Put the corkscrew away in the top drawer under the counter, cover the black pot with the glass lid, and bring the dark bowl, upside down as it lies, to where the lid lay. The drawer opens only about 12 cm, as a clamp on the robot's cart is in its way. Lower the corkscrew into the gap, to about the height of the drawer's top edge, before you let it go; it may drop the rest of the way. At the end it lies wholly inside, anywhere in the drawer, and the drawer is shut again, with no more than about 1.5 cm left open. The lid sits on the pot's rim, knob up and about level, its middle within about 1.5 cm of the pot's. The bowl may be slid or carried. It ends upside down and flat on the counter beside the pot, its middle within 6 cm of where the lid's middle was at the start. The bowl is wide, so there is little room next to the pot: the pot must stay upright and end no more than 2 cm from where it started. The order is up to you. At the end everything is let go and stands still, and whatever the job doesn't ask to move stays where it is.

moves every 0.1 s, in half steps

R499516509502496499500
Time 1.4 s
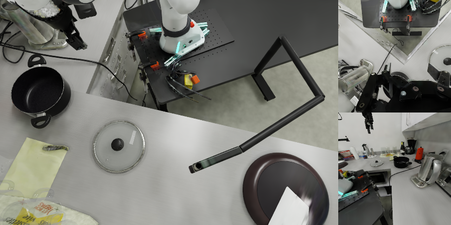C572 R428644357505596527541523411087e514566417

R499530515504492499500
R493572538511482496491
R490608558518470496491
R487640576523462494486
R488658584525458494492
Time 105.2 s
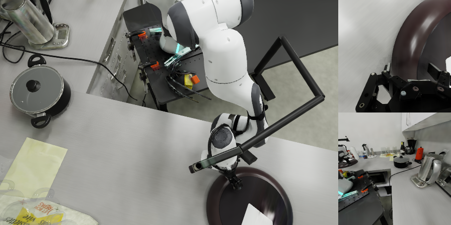C572 R563744250526590466555457428087e524610348

R500496500
R500496500
R498496501
R498496501
R501498497
R504500494
R506502492
R509506489
R508512491
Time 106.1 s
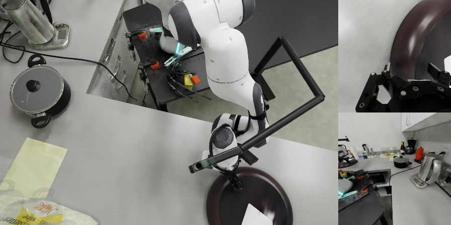C572 R564744249526590466554457428087e525610348

R504516494
R503520495
R501524496
R503524495
R503524495
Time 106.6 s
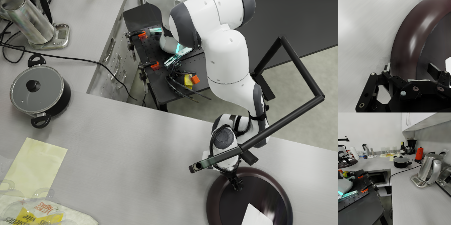C572 R564745249526591466554457428087e526611348

R501522496
R499522496
R497518499
R496516499
R490514508
R482516516
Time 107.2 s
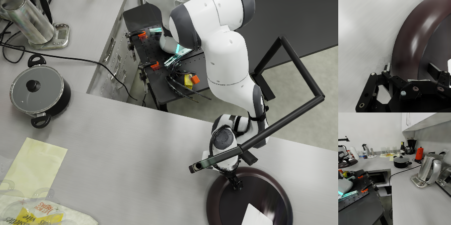C572 R564746249526591466554458427087e525612348

R475514527
R466514536
R461514547
R455514555
R453514562
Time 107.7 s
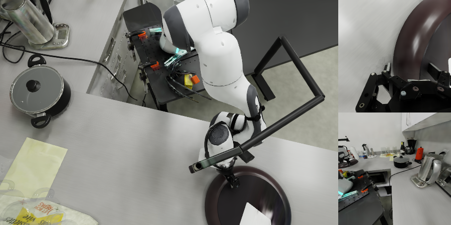C572 R561746252526590464553456428087e521611347

R452514566
R452514571
R452512572505496503500
R454512572505496503500
R454512572505496503500
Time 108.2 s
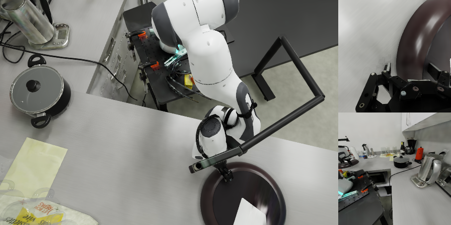C572 R555746258526590464552456427087e514608347

R456512571503496503500
R456512571503496503500
R456512571503494501500
R456512571504494501500
R456512571505494503500
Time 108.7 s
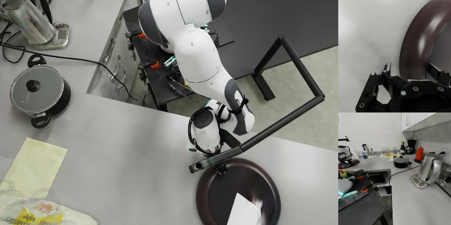C572 R550746265526590464552455427087e505606347

R455512569503494503500
R458512571503494503500
R461512567503494503500
R467512559503494503500
R473510551503492503500
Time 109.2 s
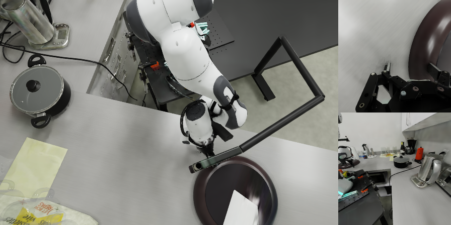C572 R543748273525591466552458426087e498605348

R481502538499492503500
R487494530498492501500
R488492527496494501500
R490492520496494501500
R490492520496494501500
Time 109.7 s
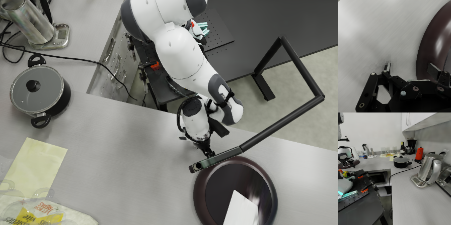C572 R541749277525591467552458425087e495605349

R490492520496492501500
R491492518496492501500
R494492515496494501500
R495492510496494501500
R499492509496494501500
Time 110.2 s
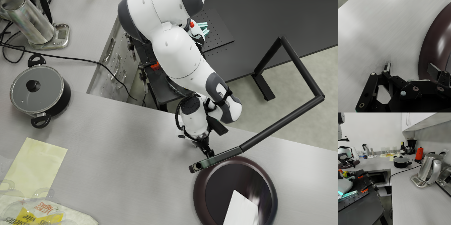C572 R539749279525591467552458426087e493605349

R498492507496494501500
R500492506498494501500
R500492506497494499500
R500492506497494499500
R500492506497494499500
R500492506496494501500
R502492506496492501500
R501492504496494501500
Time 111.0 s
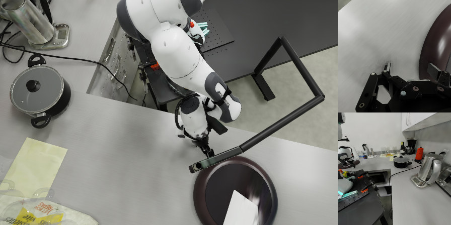C572 R539749279525591467553458426087e492605349

R501492502
R501492502
R501492502
R501492502
R500492500
R499492498
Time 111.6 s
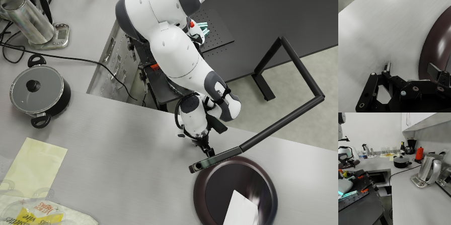C572 R539748280526591466554458427087e492605349

R499494498
R501496497
hold
hold
R503482497497490503500
R504466494493480504500
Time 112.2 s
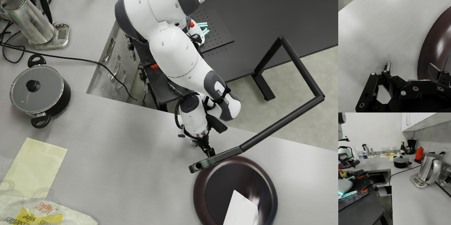C572 R540747279526590466556457429087e491604350

R509438489487462511500
R515416487482448514500
R523414480476438516495
R531422473472434518495
R539444464468432517495
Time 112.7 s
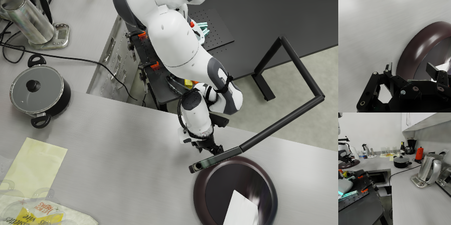C572 R543736274530587461577454456082e491598354

R545466456466432518500
R550480448463432516500
R555490436461432515500
R563496423458434512500
R568500412457434510500
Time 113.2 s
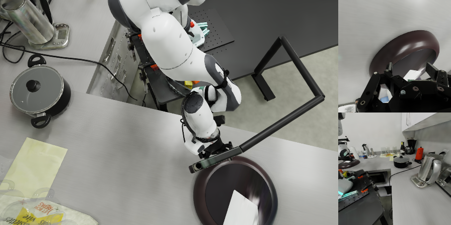C572 R554728267540581456591461511080e488601353

R582504404457436510500
R595506397455438511500
R618512392459446509500
R637518390465452509500
R653524389469460508500
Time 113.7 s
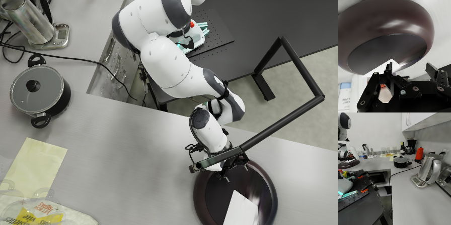C572 R572726253552572453581475553080e488614345

R661526388471464509500
R659530389473468509500
R653536389474470511500
R648538386474472511500
R645540385472472511500
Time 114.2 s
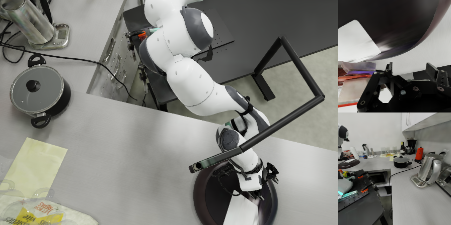C572 R602726238560566455568489573080e505629339

R633554391480480515500
R623568399489488518500
R591586418499500521500
R567594434506508525500
R539586452506512517500
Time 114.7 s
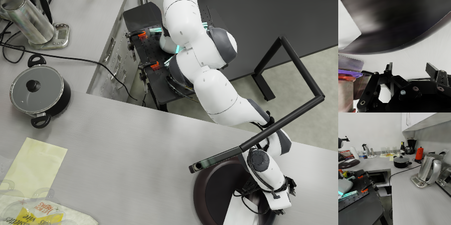C572 R620736227555572458562498578080e525648340

R522572463501510510500
R510552472499508504500
R499544477501508502500
R496532482501506502500
R501522489
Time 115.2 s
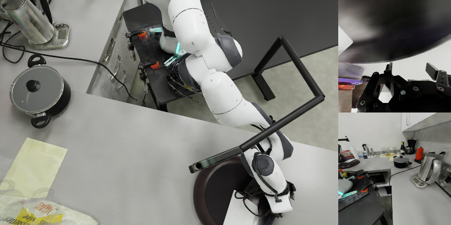C572 R621742223552573456565499576080e532659343

R504516494
R508516498
R506516500
R506518500
R505518503
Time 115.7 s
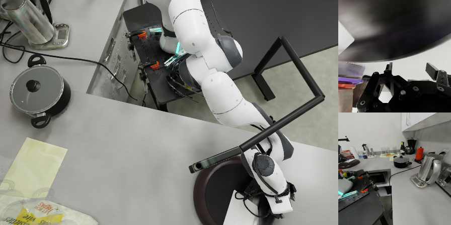C572 R621742222552573456565500576080e533660343

R505520503
R505520503
R505520503
R505518503
R504518501
R504518501
R503522501
R503526503
R496526506
R487524511503502503500
R464520518504496505500
R441518526506492506500
R416514534507484508500
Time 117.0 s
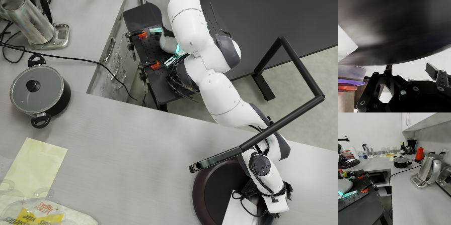C572 R618743223552573456564500577080e530658342

R400512541509478510500
R419514541509480510500
R416516544509478510500
R416520546509474510500
R428520545509474508500
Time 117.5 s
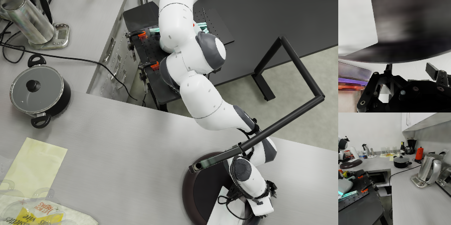C572 R603742225555575463554501584080e515649338

R416520544509472508500
R408522547509470508500
R416522544509472508500
R411522548508472506500
R408522553506472506500
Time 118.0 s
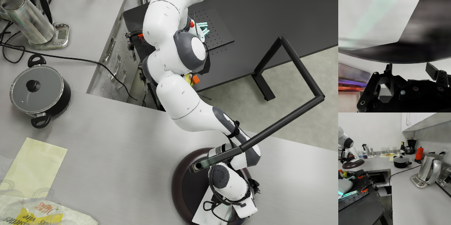C572 R588742228559576473541501591080e500646337

R416522553506474506500
R410522553506482506500
R406522554509488508500
R406522554509494510500
R400522554508496512500
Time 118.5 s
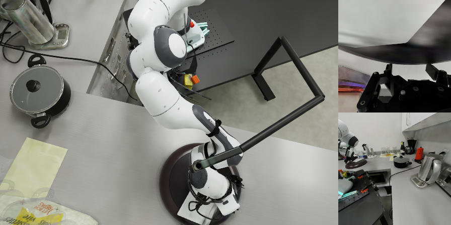C572 R574742233560577478534501594080e487643339

R395520553508498512500
R395520551508498512500
R392520550506498513500
R390520549507500515500
R392520548507500515500
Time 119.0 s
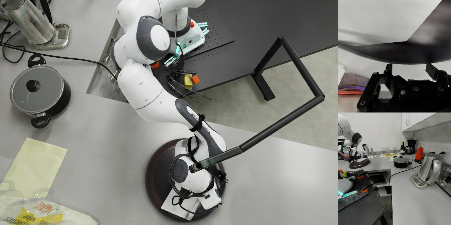C572 R557742238558579479534500594080e475637342

R392520550507500515500
R390520551507500515500
R392520550507500515500
R391520553508500516500
R390520557508500516500
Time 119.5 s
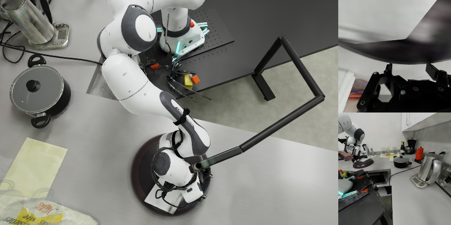C572 R540743244555581479535501594080e466632347

R395520558509500516500
R393518560509500516500
R392518561510500518500
R394516562510498518500
R394516562510498518500
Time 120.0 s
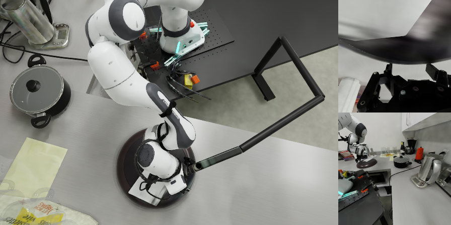C572 R524743251550584480536500593080e459626353

R393514565510498518500
R396514561509500516500
R394514562509500516500
R394514562509500516500
R396514561509500516500
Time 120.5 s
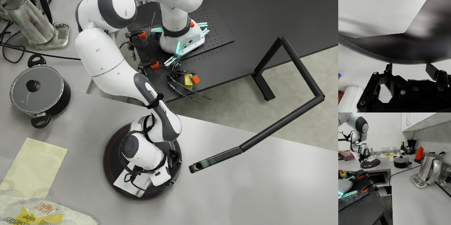C572 R508743259545587482536500593080e453620360

R396514561509498516500
R398512561509498516500
R411510555509500516500
R419510550509500514500
R430508544508500512500
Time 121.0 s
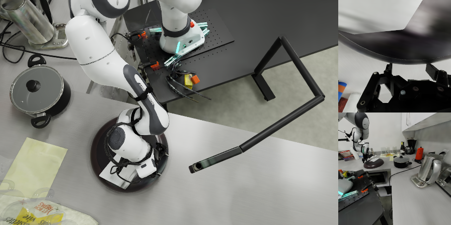C572 R494744266541590484537500593080e449616366

R439508539508498512500
R448508534506498511500
R453508530506498511500
R458510526505500509500
R460510526507500508500
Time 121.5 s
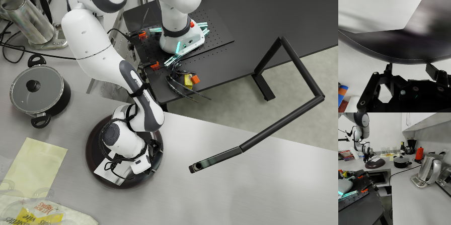C572 R488744269538591484536501593080e448614368

R459510524507500508500
R461510523507500508500
R461510523507500508500
R463510523507498508500
R467510521504498507500
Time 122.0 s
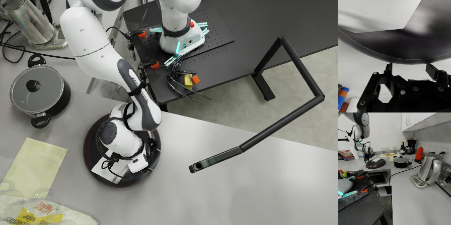C572 R485744270537592485537500593080e448613369

R471510520504498507500
R475510519504500507500
R478510516506500506500
R480510515506500506500
R480510515506500504500
R480510515506500504500
R480510515506500504500
R480510515506500504500
R480510515506500504500
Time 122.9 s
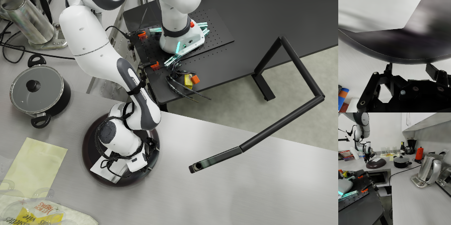C572 R484744271537592485536500593080e447612370

R481510513504500505500
R487508511504500505500
R495504504
hold
R505500496
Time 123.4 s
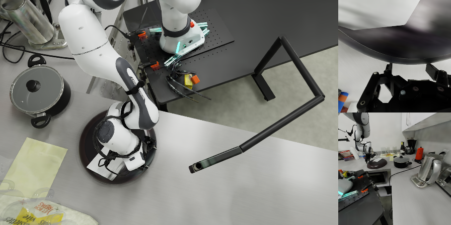C572 R481745273535593487537499593080e448612370

R505500496
R505500496
R505500496
R505500496
R505500496
R505498496
R505498496
R503496495
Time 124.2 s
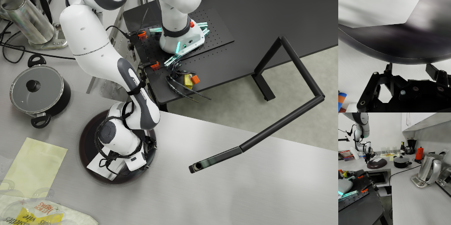C572 R481745273534593488535499593080e449611369

R503496495
R503496495
R504478494
R506458492
R511422490
R520390489
R523382493501502496506
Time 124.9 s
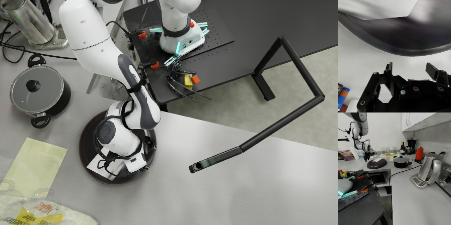C572 R482737271533594488535500594081e450607371

R520388498501504496506
R516416503501504496505
R513440506501504496500
R510464505500504494500
R509478503500504494500
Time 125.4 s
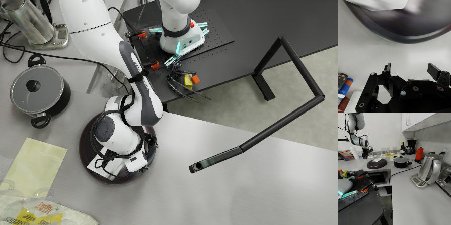C572 R483726271532594488535500594087e453599375

R508484499498504492500
R510484497498504492500
R509484495498504492500
R508482493498504492500
R510482492498504492500
R510482492498504492500
R510482492498504492500
R510482492498504492500
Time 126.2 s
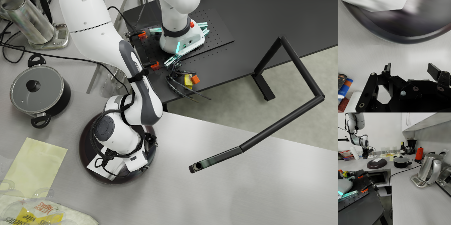C572 R483726272532594489535499594087e453599375

R508482493498504492500
R507486496498502494500
R503492497
R504496499
R504498499
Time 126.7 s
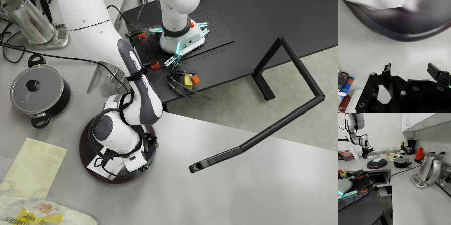C572 R484724272534593488536499593087e453599376

R504498499
R503496497
R503496497
R503496497
R503498497
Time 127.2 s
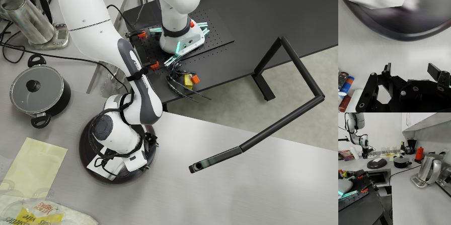C572 R484724272534593488536499593087e453599376

hold
hold
hold
hold
hold
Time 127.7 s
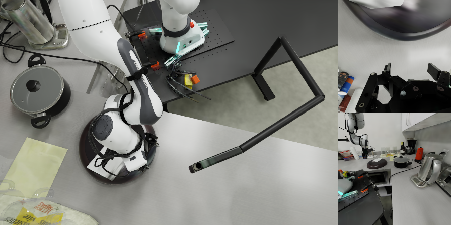C572 R484724271534593488536499593087e453599376

done
